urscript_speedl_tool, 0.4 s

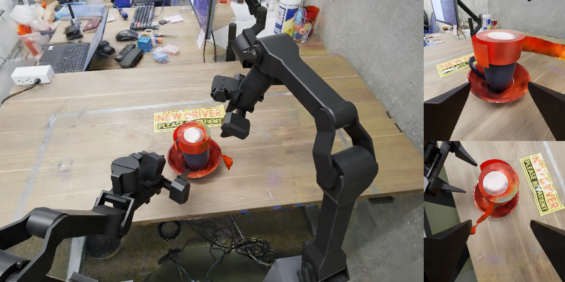R 42 508 494, -40 91 9, 19 -1 98, 86. L -103 619 432, 50 33 80, 85 0 -53, 85. Camera 723, 0 76 64, 100 0 0

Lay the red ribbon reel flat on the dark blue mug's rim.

speedl(in_tool([0.000, 0.000, 0.000, 0.00, 0.00, 0.00]), a=5) # right
rq_move(0) # right
speedl(in_tool([0.014, 0.002, -0.042, 0.06, -0.12, -0.01]), a=5) # left
rq_move(0) # left
